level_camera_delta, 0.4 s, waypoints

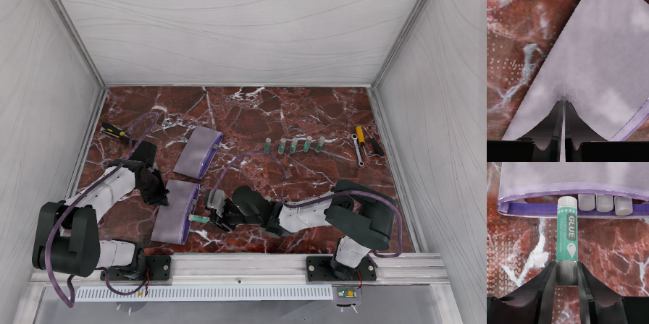R -91 882 310, -88 44 15, 16 -2 99, 18. L -246 904 380, 12 97 22, 91 -19 36, 0. Camera 941, 1 86 50, 100 -1 0

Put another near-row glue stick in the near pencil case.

R508516493497499496485 L498514489496499500500
